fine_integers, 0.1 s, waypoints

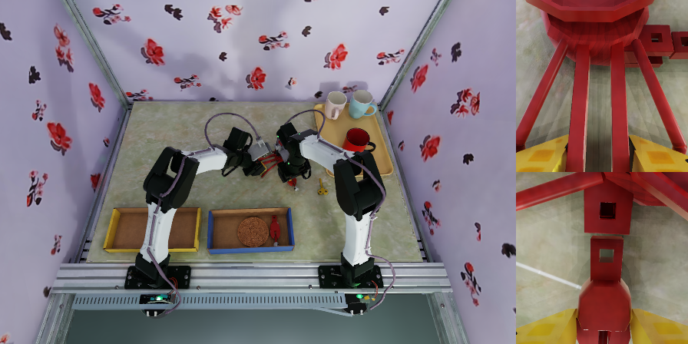R 351 -133 35, 8 4 -100, 44 -90 0, 34. L 416 -24 18, 27 -64 -72, -92 -39 0, 33. Camera -174 2 949, 51 -1 -86, -1 -100 1
35063,-13275,3495,-30406,-6990,-1346,3375,41584,-2435,1836,21484,-14264,8767,3280

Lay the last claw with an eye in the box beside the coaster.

33058,-14265,9495,-30313,-7140,-1499,2732,42170,-1607,1335,22116,-13776,8601,2635
